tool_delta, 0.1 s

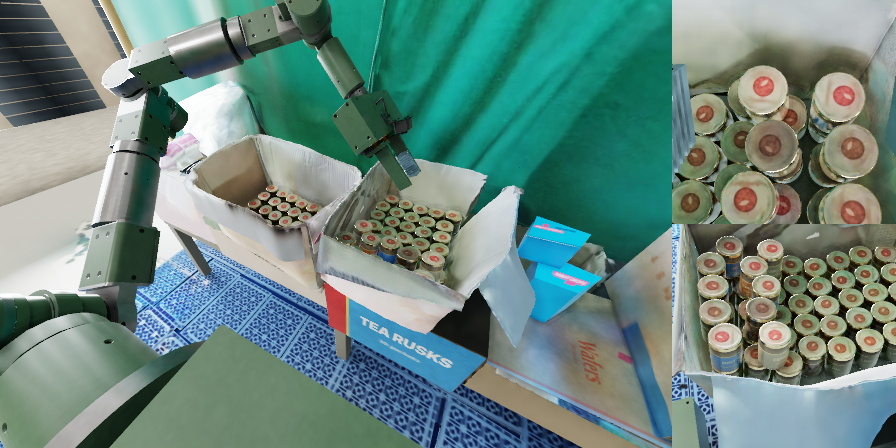R 355 98 207, -61 55 57, 69 0 73, 86. L 123 206 376, 55 74 -39, -49 -10 -87, 58. Base. Head 29 40. Camera 583, -2 65 76, 100 3 0

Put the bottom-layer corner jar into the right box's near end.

R500500500500500500499 L498500502500499500498 B500500500 E500500
